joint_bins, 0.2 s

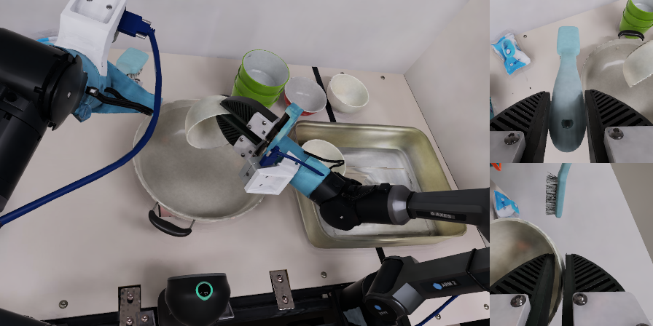R joints 41 81 -22 0 -54 -75, 297 -16 228, 74 67 0, 18 -20 96, 9. L joints -25 60 -69 2 61 -2, 271 174 300, 64 -27 -72, -38 -93 1, 30. Camera -107 193 734, 48 -35 -80, -18 -94 30

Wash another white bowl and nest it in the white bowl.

128 128 128 128 128 128 0 127 129 128 129 128 127 0
